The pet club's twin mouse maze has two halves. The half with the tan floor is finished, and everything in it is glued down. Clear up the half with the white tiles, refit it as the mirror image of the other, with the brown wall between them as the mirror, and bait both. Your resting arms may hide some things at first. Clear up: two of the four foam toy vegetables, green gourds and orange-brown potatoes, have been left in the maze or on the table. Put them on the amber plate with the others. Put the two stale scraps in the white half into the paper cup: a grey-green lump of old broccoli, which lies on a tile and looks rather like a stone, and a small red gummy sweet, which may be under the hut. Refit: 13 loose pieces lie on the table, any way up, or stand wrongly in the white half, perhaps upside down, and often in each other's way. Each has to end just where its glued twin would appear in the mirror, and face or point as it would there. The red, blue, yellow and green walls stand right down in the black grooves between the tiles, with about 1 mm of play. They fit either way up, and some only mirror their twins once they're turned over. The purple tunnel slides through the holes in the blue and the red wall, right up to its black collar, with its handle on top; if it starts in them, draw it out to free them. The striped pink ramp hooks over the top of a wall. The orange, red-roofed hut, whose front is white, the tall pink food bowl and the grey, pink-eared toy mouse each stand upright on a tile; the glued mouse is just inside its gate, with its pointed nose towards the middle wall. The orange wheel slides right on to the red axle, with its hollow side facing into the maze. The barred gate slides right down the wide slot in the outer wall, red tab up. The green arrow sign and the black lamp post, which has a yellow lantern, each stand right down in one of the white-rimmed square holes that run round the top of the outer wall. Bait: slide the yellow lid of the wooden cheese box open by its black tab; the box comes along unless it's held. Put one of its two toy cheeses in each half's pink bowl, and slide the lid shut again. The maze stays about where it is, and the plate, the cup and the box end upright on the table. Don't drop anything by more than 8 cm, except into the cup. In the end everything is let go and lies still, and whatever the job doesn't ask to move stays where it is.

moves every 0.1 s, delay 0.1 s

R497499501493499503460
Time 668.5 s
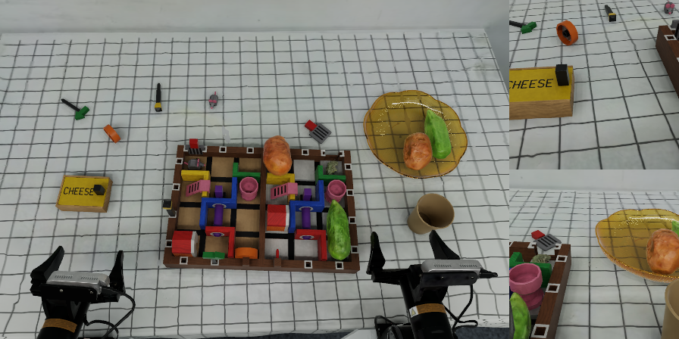C566 R573680299500526597600495502102 L429687291504536593600505494102

R494498501487498506460
R489496503478498509474
R485495505472498511493
R482497509467499510500
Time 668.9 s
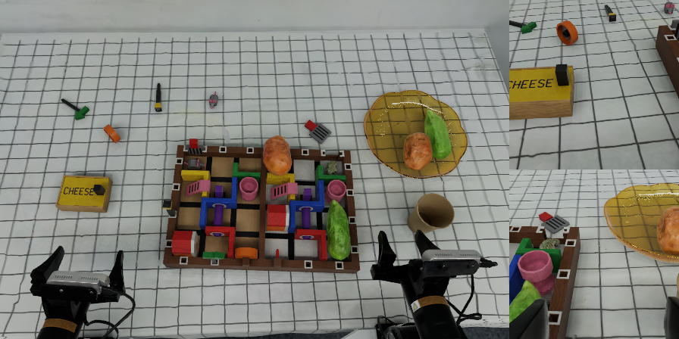C566 R570679299495546589600503504062 L429687291504536593600505494102

R480499511465499509500
R477503513464501507500
R475506514464502505500
R472511514464504502500
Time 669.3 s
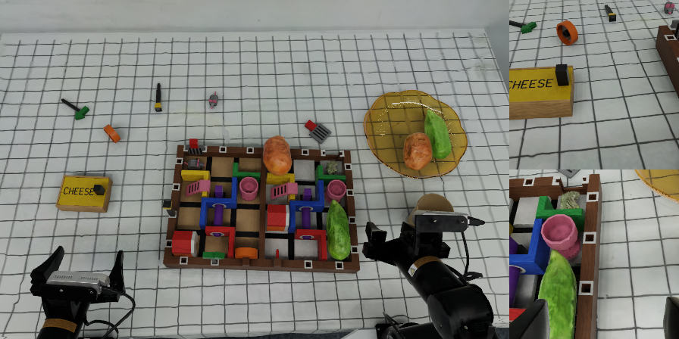C566 R562680303489576564599513501062 L429687291504536593600505494102

R473514515464504498500
R471520514465505494500
R471524513466505492500
R479529508476504493500
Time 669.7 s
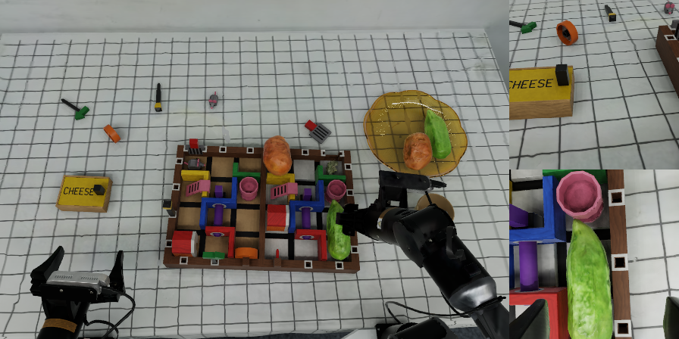C566 R551687308497597524600505492062 L429687291504536593600505494102

R490531504486502495500
R497520501495501498500
R499510501
R500505501
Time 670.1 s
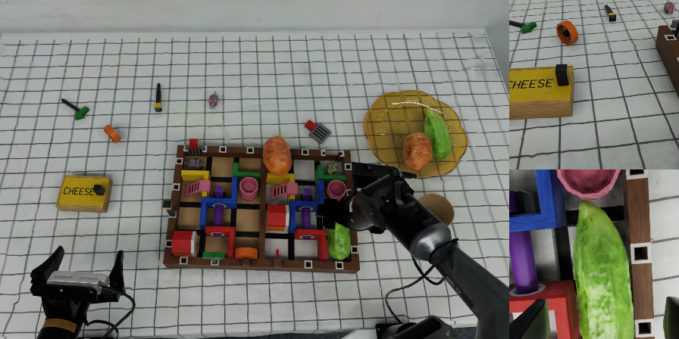C566 R549693308500599517599502490062 L429687291504536593600505494102

R500504501
R500503500
R500503500
R501502500
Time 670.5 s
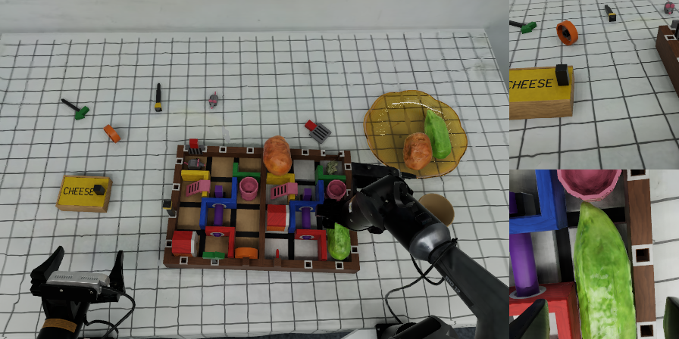C566 R549693308500599517599502490062 L429687291504536593600505494102

R501502501
hold
hold
hold
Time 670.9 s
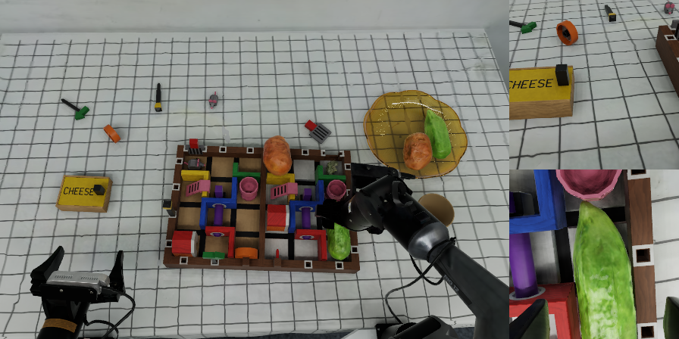C566 R549694308500599517599502490062 L429687291504536593600505494102

hold
R500502501
R500505501
R499508502
R499507503
R499507503
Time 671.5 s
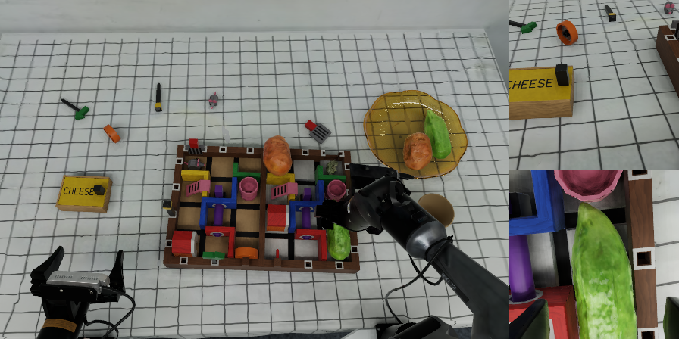C566 R549696309500599516600501490062 L429687291504536593600505494102

R500507503499501500500
R500508503
R500506502
R500506502
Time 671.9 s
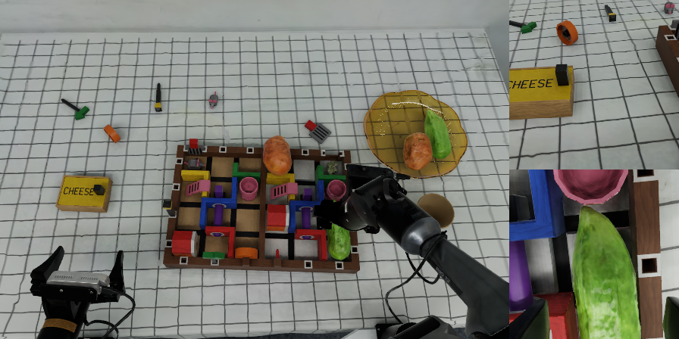C566 R549698310500599516600501490062 L429687291504536593600505494102

R500507502
R500509502
R501507502
R501507502
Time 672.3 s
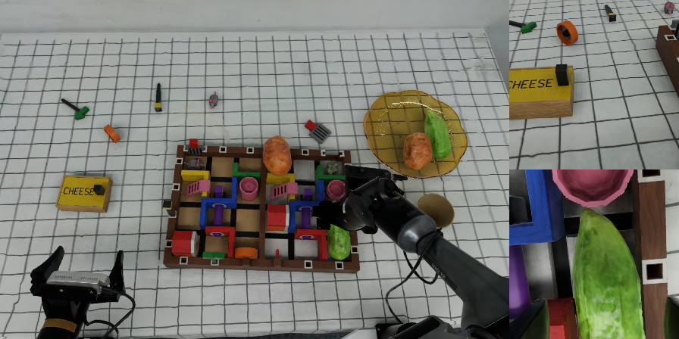C566 R549701310500599515600501490062 L429687291504536593600505494102

R501507502
R501508503
R501506502
R501507503
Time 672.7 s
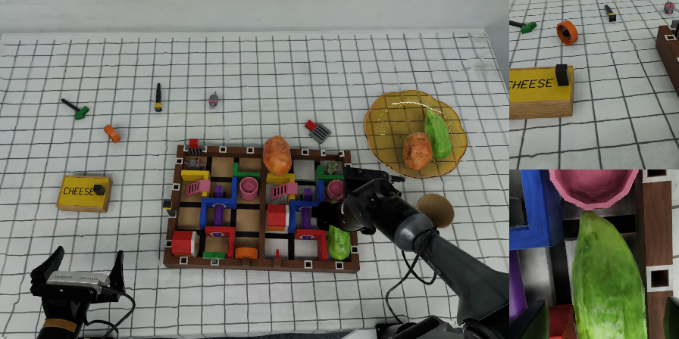C566 R549703310500599515600501491062 L429687291504536593600505494102

R501507502
R501508502
R502506502
R502504502
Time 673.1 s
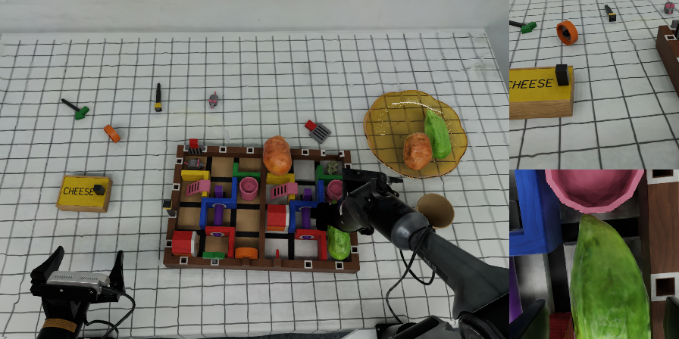C566 R549706311500599515600501490062 L429687291504536593600505494102

R501501501
hold
hold
R501500501500501500460
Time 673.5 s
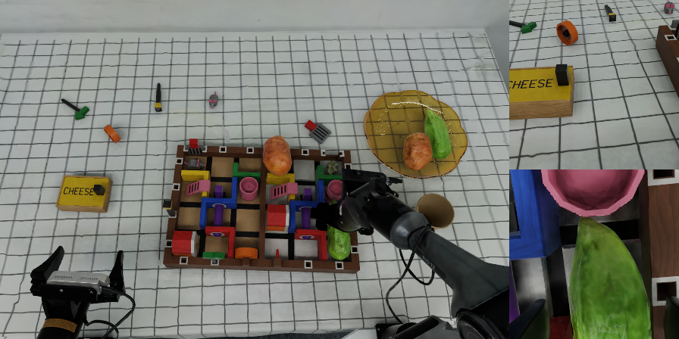C566 R549706311500599516600501490055 L429687291504536593600505494102

R501500501500501500460
R501500501500500500460
R501500500500500500463
R500500500500500500463
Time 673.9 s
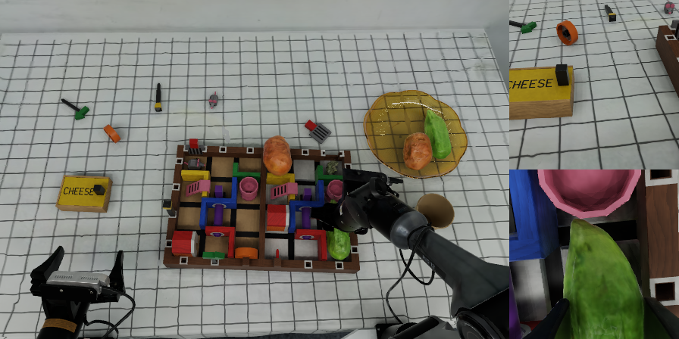C566 R549706311501599515599501490038 L429687291504536593600505494102

R500500500500500500463
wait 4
R500487500
R500475500
R500460500
R499451501
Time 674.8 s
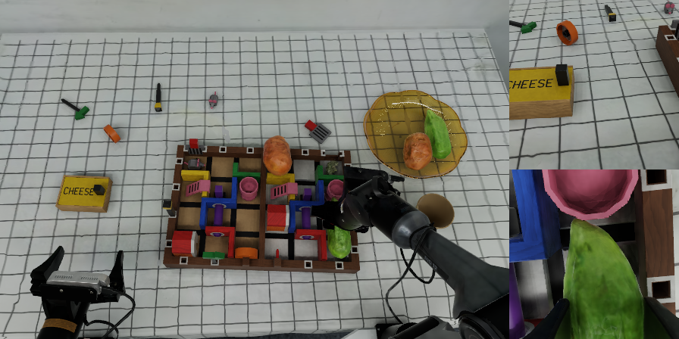C566 R549699312501599516599500489038 L429687291504536593600505494102

R501447517
R503447532
R509461553501500501490
R514478565
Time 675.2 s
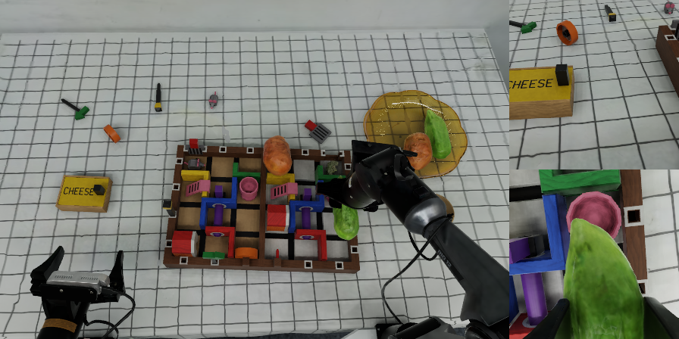C566 R550685322501599517599501488038 L429687291504536593600505494102

R522494571
R527501571
R534506567500499501490
R539509565
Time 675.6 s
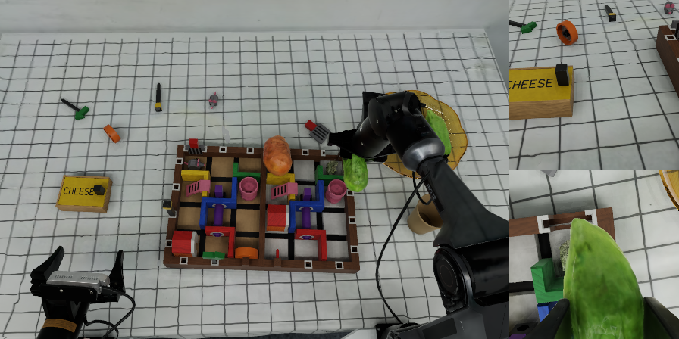C566 R561686350502598518599500488038 L429687291504536593600505494102

R545513560501499500490
R549515556
R552519549
R554522545500499501490
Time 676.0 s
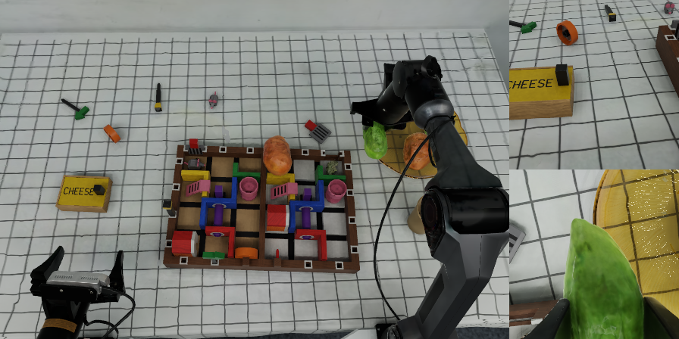C566 R576693367503598518599500487038 L429687291504536593600505494102

R539525529499499501490
R523528516497499501490
R506517506
R498505505
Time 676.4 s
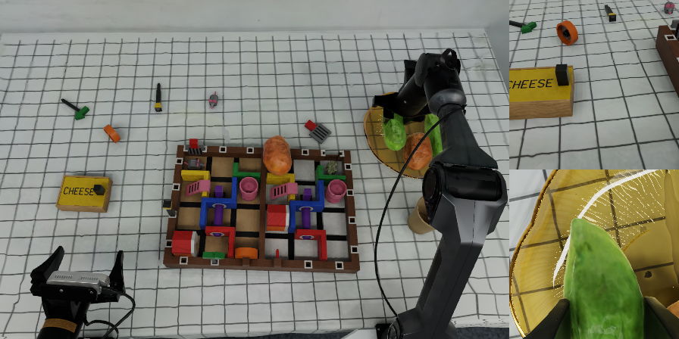C566 R587705373503599513599499487038 L429687291504536593600505494102

R496495504
R496492504502499502490
R495492503
R495493503
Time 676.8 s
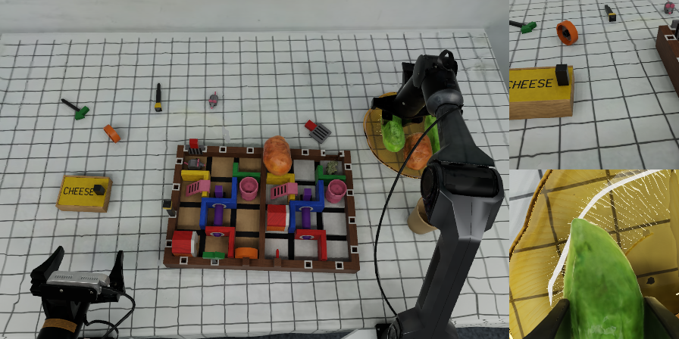C566 R587704374502599514599500487038 L429687291504536593600505494102

R497494502
R498496500
R499497499
R499498499
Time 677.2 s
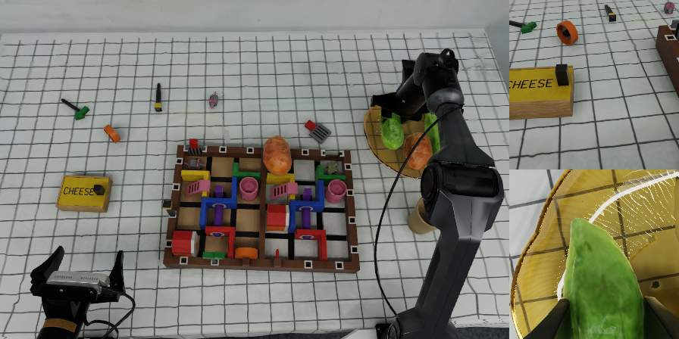C566 R586703375501599515599501487038 L429687291504536593600505494102

hold
hold
hold
hold
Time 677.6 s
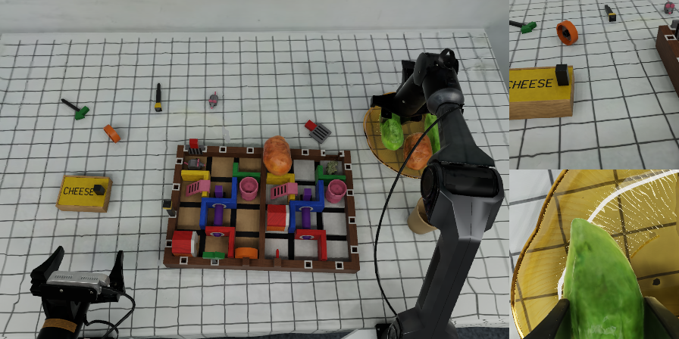C566 R586703374501599514599501487038 L429687291504536593600505494102

hold
hold
hold
hold
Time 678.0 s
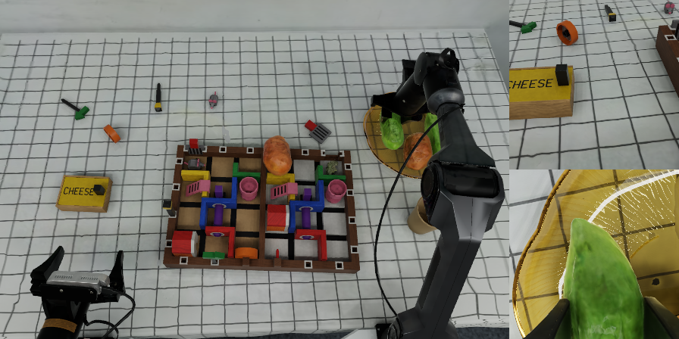C566 R586703375501599515599501487038 L429687291504536593600505494102

hold
R500509500500502499490
R501518501500504498490
R501524502501503498490
R501527503501502498490
R502522503
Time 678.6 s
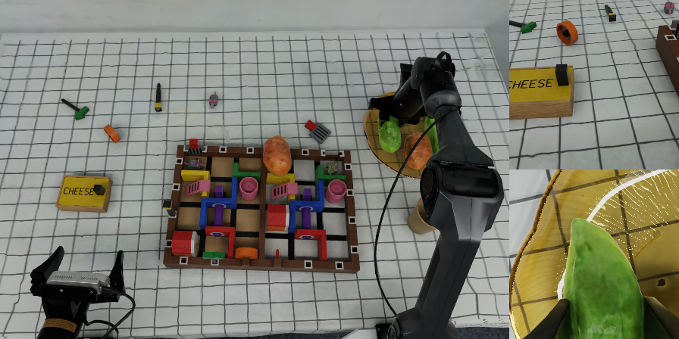C566 R585708374502599515599501485037 L429687291504536593600505494102

R502516502
R502510501500501499516
R502508501500501499516
R502507501500501499514
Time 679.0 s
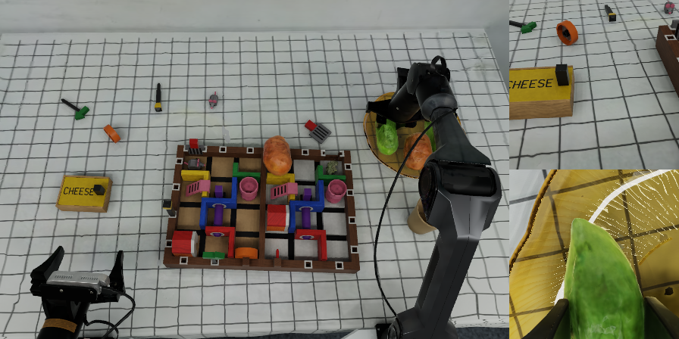C566 R585709374502599515599501485051 L429687291504536593600505494102

R502506501
R502506501
R501505500
R501504500
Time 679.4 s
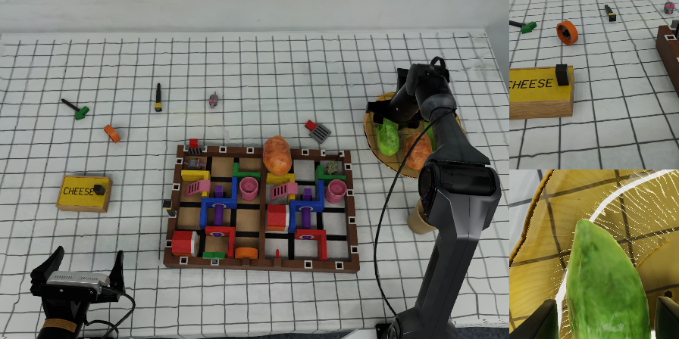C566 R586711375503599515599500484052 L429687291504536593600505494102

hold
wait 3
R500488497
R499476495
R491465492500493500500
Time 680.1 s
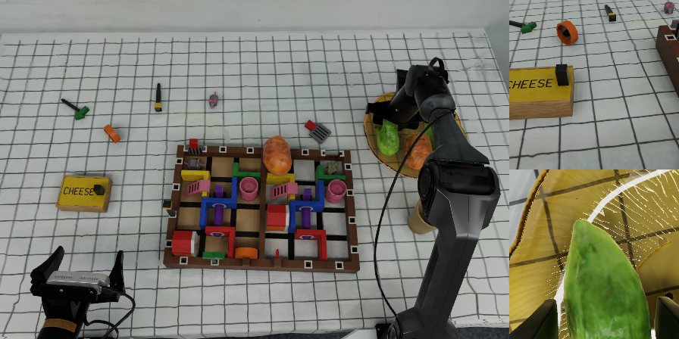C566 R586710375503599516599500484052 L429687291504536593600505494102

R482457489500487501500
R468462483500475502477
R455470479500466503477
R448479473500461504487
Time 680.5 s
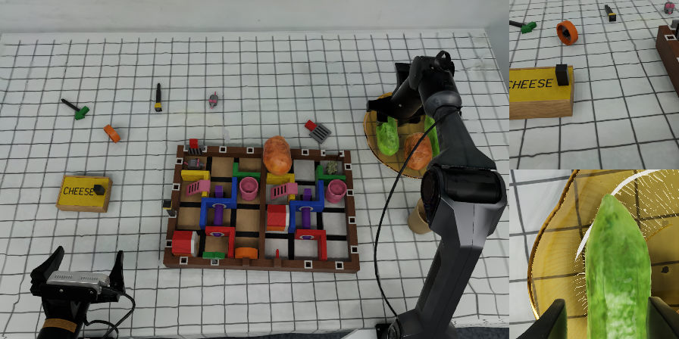C566 R580699370499599515600500504031 L429687291504536593600505494102

R446484469500459504500
R448486465500459504500
R450485465502459505500
R452485464503460505500
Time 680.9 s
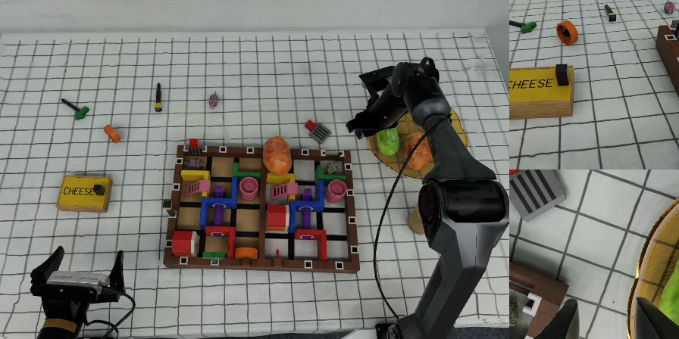C566 R563696359489599511588504548030 L429687291504536593600505494102

R453485463504460506500
R455486461506460506500
R456487459506460506500
R459488457507460507500
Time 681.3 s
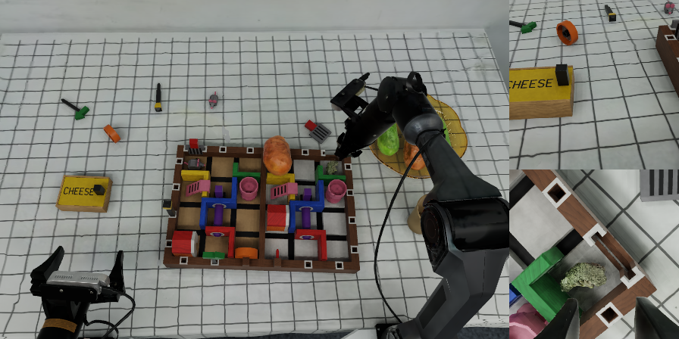C566 R550693345479598507559507581030 L429687291504536593600505494102

R460489456507460507500
R463491455508460508500
R465493454509461508500
R474504466507471507500
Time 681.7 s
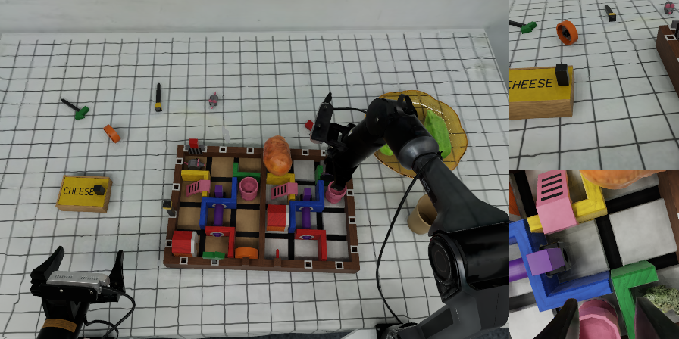C566 R538691328470595501514503599030 L429687291504536593600505494102

R483514479505482505500
R491511491503492504500
R495504498502497503500
R496498500502498502500
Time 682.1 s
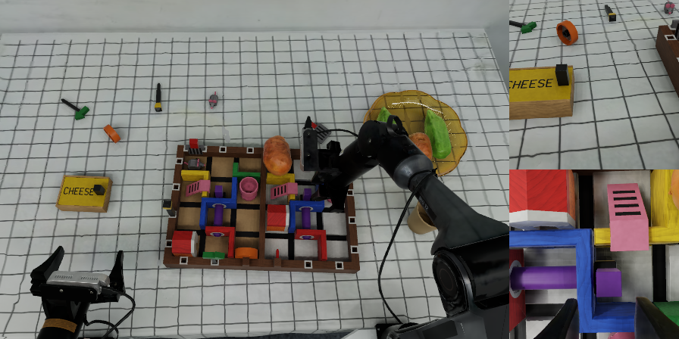C566 R536695324467594500503501600030 L429687291504536593600505494102

R496497500
R496497499
R497497499
R498497499
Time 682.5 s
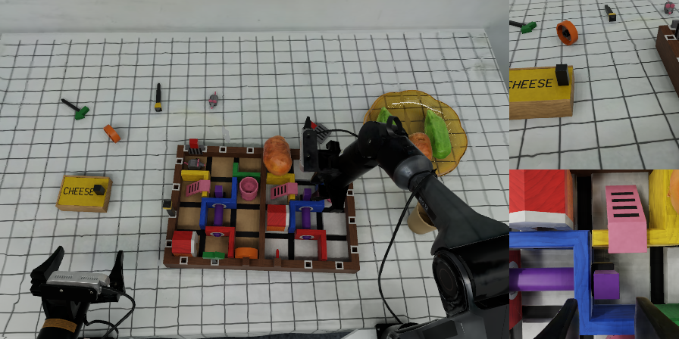C566 R535695325467594501502500600030 L429687291504536593600505494102

R498497499
R498498499
hold
hold
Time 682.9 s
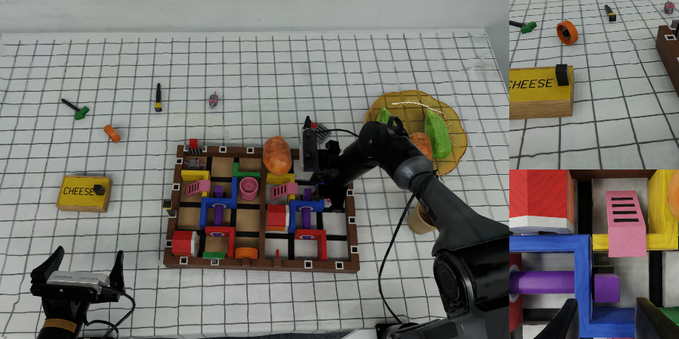C566 R535694324466594501502499600030 L429687291504536593600505494102

hold
R495505501499501498500
R490510501499501495500
R489519502499501496500
R492526505500501497500
R496521506
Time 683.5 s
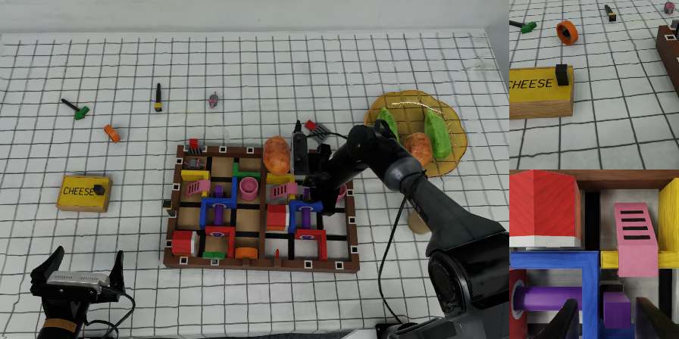C566 R531699324468595501502500600030 L429687291504536593600505494102

R500514504
R500507502
R500505501
R501505501499501499470
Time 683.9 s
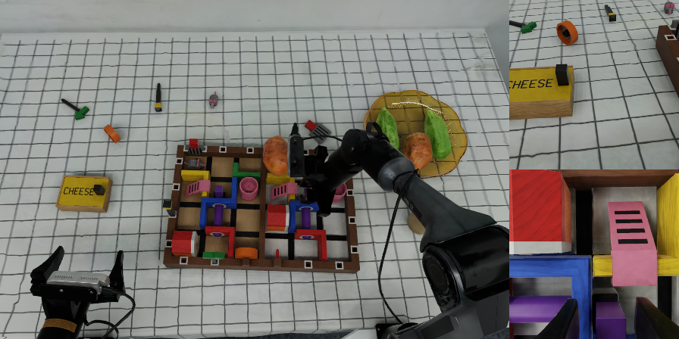C566 R531700325469595501502499600023 L429687291504536593600505494102

R501505501499501499470
R501504501499501499485
R501503500499500499486
R501503500499500499486
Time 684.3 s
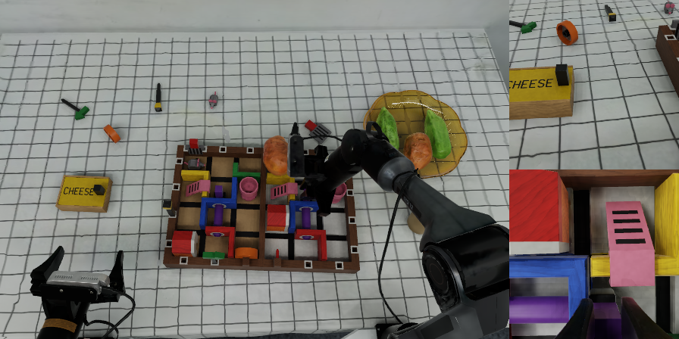C566 R531701325469595501502499600015 L429687291504536593600505494102

R501503500499500499486
R501503500
R501503500
R501503500
R501503500
R501503500
R501503500
R501503500
R501503500
R501503503
R501503506
R501502508
R501502510
R501502512
R502502513
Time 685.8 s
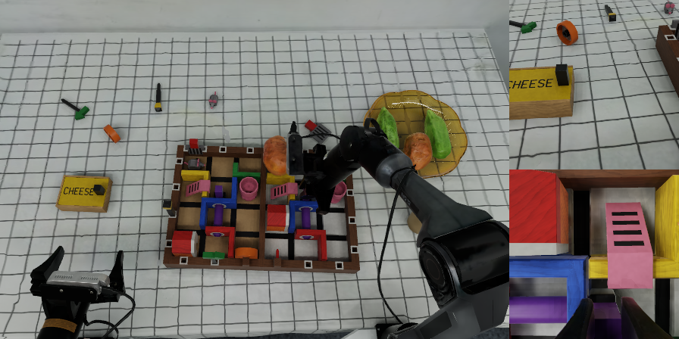C566 R530701326469595499501501600015 L429687291504536593600505494102

R502502514
R502502516
R502502515
R502502517503502500490
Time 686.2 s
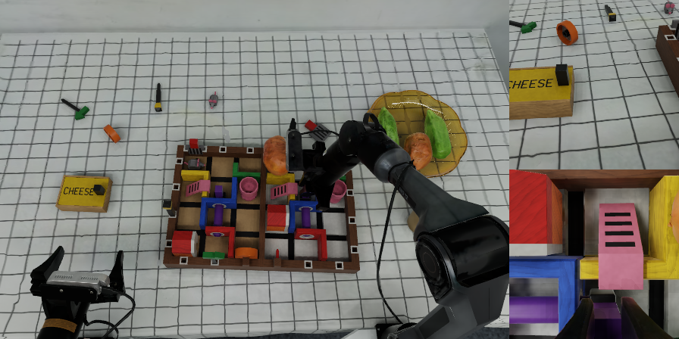C566 R530701327469595497501503600015 L429687291504536593600505494102

R502502519503502500490
R502502519504502500490
R502502519503502500490
R502502519503502499490
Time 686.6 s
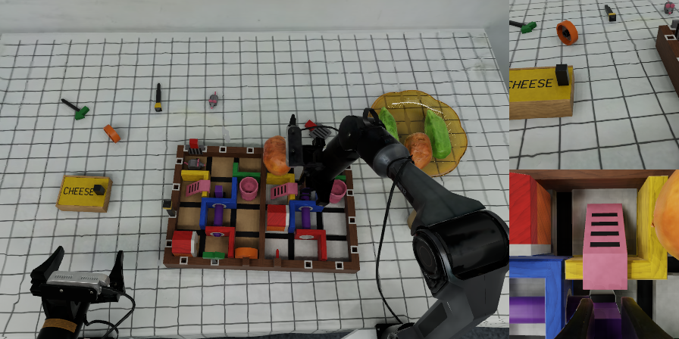C566 R530701330469595498501503600015 L429687291504536593600505494102

R502502518503501499490
R502502518503501500490
R502502518503501500490
R502502517503502500490
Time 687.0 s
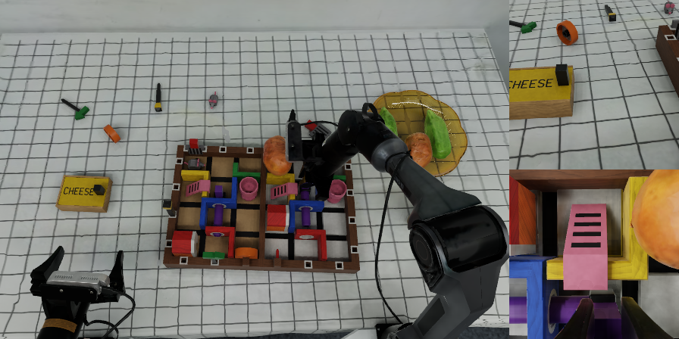C566 R530701333469595498501502600015 L429687291504536593600505494102

R503502516
R502502516
R502502516
R502502516
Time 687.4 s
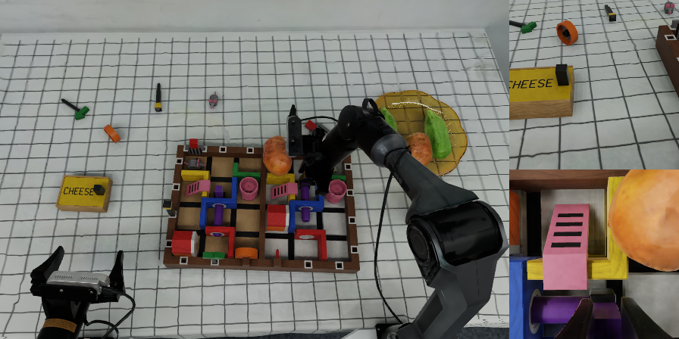C566 R530701336469595499501501600015 L429687291504536593600505494102

R502502516
R502502516
R502502516
R502501517
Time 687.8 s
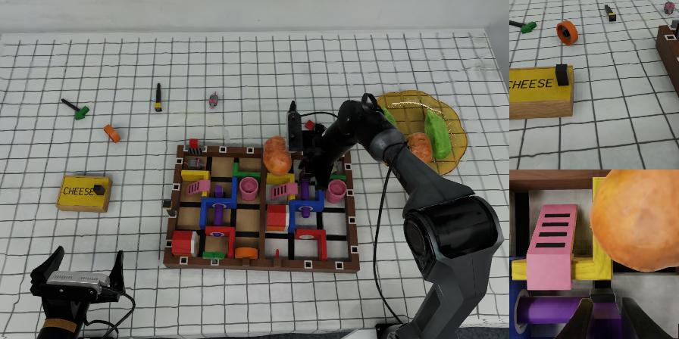C566 R530701338469595498501503600015 L429687291504536593600505494102

R502501517
R503501519503502499490
R503501522504502499490
R503501523505502499490
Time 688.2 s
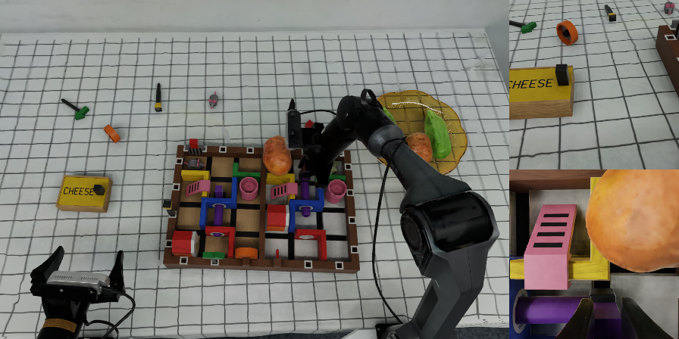C566 R530701338469595494500506600015 L429687291504536593600505494102

R503501525506502500490
R503501527507502500490
R504501529508503500490
R503501528509503500490
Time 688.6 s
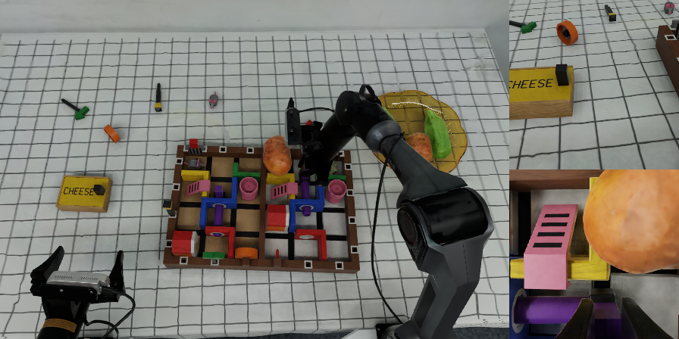C566 R530701338470595491499509600014 L429687291504536593600505494102

R503501527509503500490
R503501527510503500490
R503501527510503500490
R503501527510503500490
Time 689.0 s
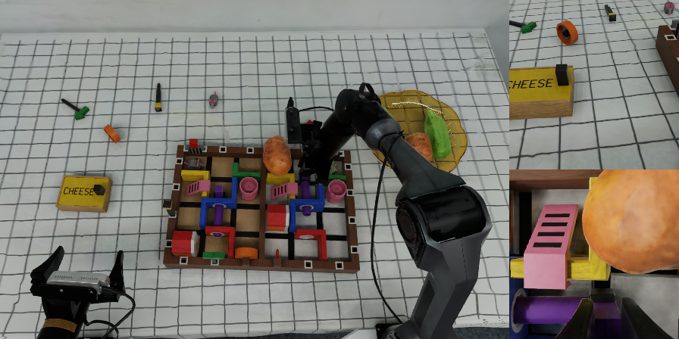C566 R530701338469595491499510600014 L429687291504536593600505494102

R503501527510504500490
R503501527510504500490
R503501527510503500490
R503501524509503500490
R503501521508503500490
R502501519508503500490
R502501517507502500490
R502501514506502500490
R502501512506502500490
R502501510505502500490
R501501507504501500490
R501501506503501500490
R501501503
R501501500501500500490
R500501499
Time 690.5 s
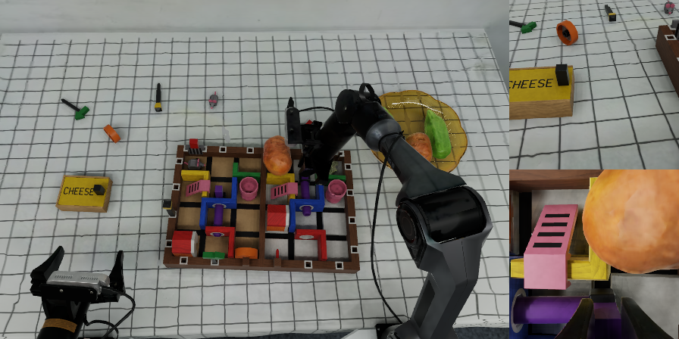C566 R530701338469595491500509600014 L429687291504536593600505494102

R501501502
R501500505502500500490
R501500508503501500490
R502500511504501500490
R502500512504501500490
R502500514505501500490
R502500517506502500490
R502499519506502500490
R503499521507502500490
R503499524508502500490
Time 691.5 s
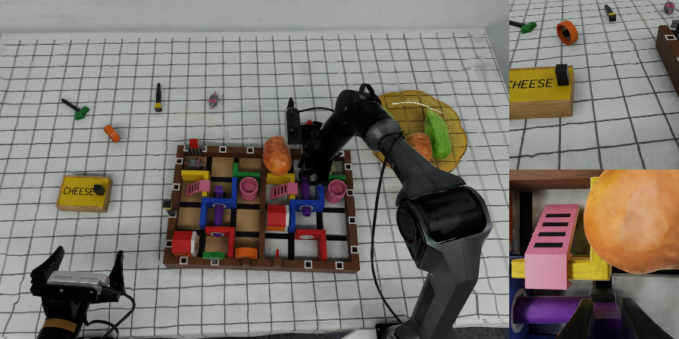C566 R530701338469595490499510599015 L429687291504536593600505494102

R503499525509503500490
R503499528510503500490
R504499531511503500490
R504499532511504500490
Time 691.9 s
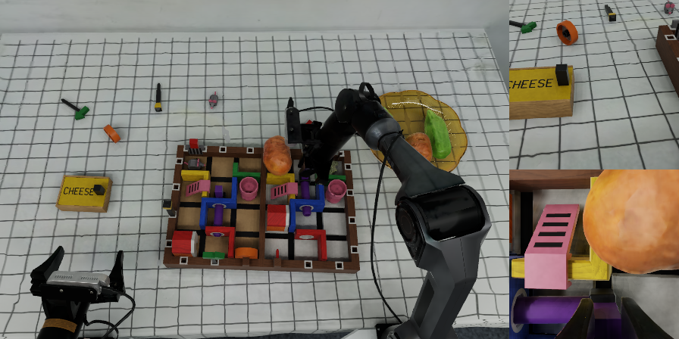C566 R530701338469595489499511599015 L429687291504536593600505494102

R504499531512504500490
R504499531512504500490
R504499531512504500490
R504499531512504500490
R504499531512504500490
R504499531512504500490
R504499531512504500490
R504499531512504500490
R503499528511503500490
R503499525510503500490
R503499523509503500490
R503500520509503500490
R502500518508502500490
R502500516507502500490
R502500513506502500490
R502500511505502500490
R502500510505502500490
R502500507504501500490
R501501504503501500490
R501501503
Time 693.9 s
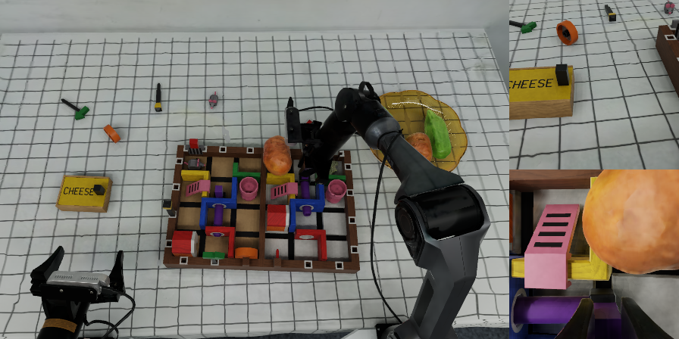C566 R530701338469595489499511599014 L429687291504536593600505494102

R501501502502501500490
R501501501
R501501504
R502501507503501499490
